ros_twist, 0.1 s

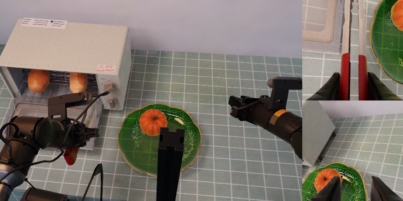R 244 -144 256, 73 47 -50, 32 -88 -36, 25. L 160 238 185, 45 -20 -87, 4 -97 24, 23. Camera -249 37 926, 58 4 -81, 6 -100 0

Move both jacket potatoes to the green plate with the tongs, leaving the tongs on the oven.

right_twist: {linear: {x: -0.005, y: -0.064, z: -0.021}, angular: {x: -0.64, y: -0.17, z: 0.20}}
right_gripper: {position: 0.004}
left_twist: {linear: {x: 0.052, y: 0.107, z: -0.036}, angular: {x: 0.52, y: -0.25, z: 0.05}}
left_gripper: {position: 0.000}
